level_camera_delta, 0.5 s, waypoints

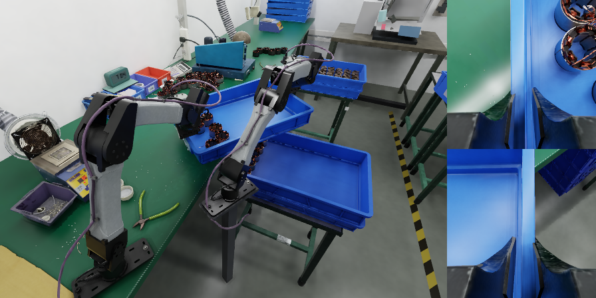R 277 500 1000, -40 51 76, 88 -1 47, 18. L -152 537 714, -33 61 72, 89 -4 45, 18. Camera 815, 0 65 76, 100 0 0

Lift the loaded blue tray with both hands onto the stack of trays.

R517507499499506500482 L508480524507507502482
